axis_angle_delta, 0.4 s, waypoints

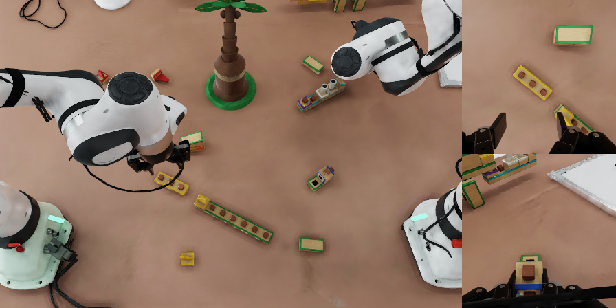R 509 -404 51, 56 -44 -71, -61 -79 0, 32. L 111 169 164, 0 -1 -100, 22 -97 1, 65. Camera -236 -6 1048, 40 2 -92, 0 -100 -2

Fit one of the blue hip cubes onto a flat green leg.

right position: 0.3 0.2 -1.0; rotation: -0.26 0.08 0.96 0.5; gripper: 0.0
left position: 0.0 0.0 0.0; rotation: -0.80 0.53 0.28 0.1; gripper: 6.5
